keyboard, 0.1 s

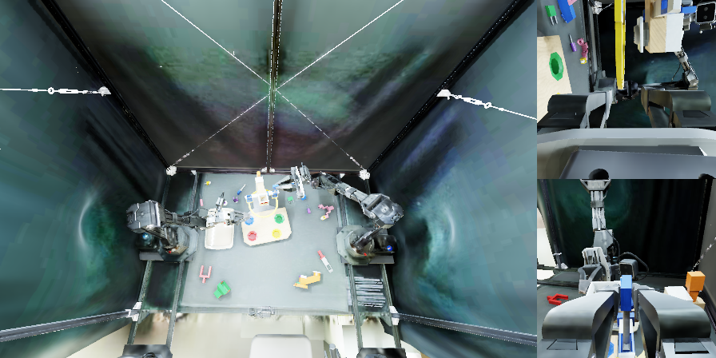R 64 954 432, -98 -1 -18, -18 2 98, 8. L -72 1060 318, 98 1 21, 2 -100 -5, 29. Camera 1240, 2 90 44, 100 -2 0

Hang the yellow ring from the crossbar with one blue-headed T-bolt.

R> f1 x8
